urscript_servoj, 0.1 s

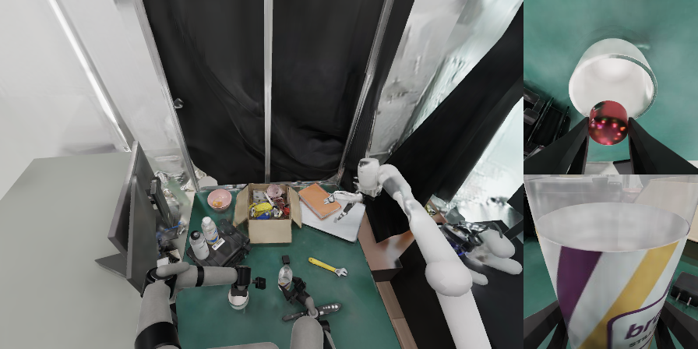R joints 28 31 0 -88 18 -33 -42, 389 -184 62, 76 65 -9, 65 -76 1, 59. L joints -64 15 -95 -95 26 67 -28, 340 32 139, 1 15 -99, -100 7 0, 31. Camera -60 -65 1280, 69 -4 -72, -8 -100 -2
servoj([0.4920, 0.5402, 0.0072, -1.5435, 0.3181, -0.5816, -0.7330]) # right
rq_move(88) # right
servoj([-1.1225, 0.2597, -1.6600, -1.6569, 0.4613, 1.1685, -0.4961]) # left
rq_move(167) # left

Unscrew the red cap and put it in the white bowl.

servoj([0.4920, 0.5402, 0.0073, -1.5443, 0.3181, -0.5797, -0.7330]) # right
rq_move(125) # right
servoj([-1.0502, 0.2408, -1.6813, -1.5788, 0.4206, 1.1239, -0.4790]) # left
rq_move(198) # left
